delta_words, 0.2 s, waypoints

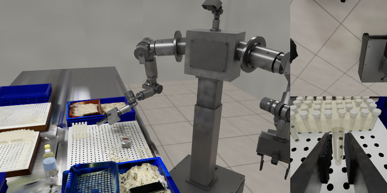R -344 842 1716, -88 45 -14, -16 -1 99, 13. L 577 712 962, 0 100 4, -80 -2 60, 96. Base. Head -35 48. Camera 907, 0 34 94, 100 0 0

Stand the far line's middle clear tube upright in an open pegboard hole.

R left 19 down 5 away 1 tipnear 2 tipleft 9 close 6 L right 0 B500500500 E500500
